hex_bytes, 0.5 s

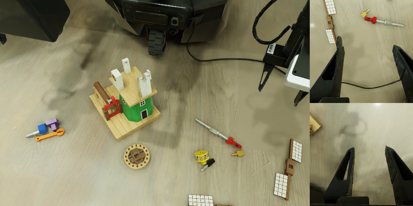R -395 352 440, -4 99 -16, -100 -3 4, 41. L 247 343 271, -2 98 -17, -88 6 47, 62. Camera 642, 0 82 58, 100 0 0

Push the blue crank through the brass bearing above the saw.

88A7FF9568237D96509A586381A93F79A7DA99C650
